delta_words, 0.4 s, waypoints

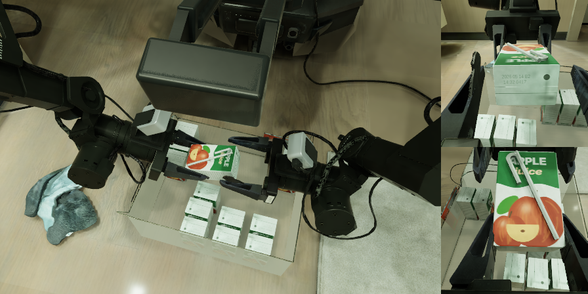R -33 529 287, 94 29 -18, -19 1 -98, 51. L 19 514 280, -98 -7 19, 19 -1 98, 79. Camera 768, 0 86 52, 100 0 0

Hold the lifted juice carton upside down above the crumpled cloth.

R right 4 up 3 away 1 tipright 1 close 16 L right 0 open 1
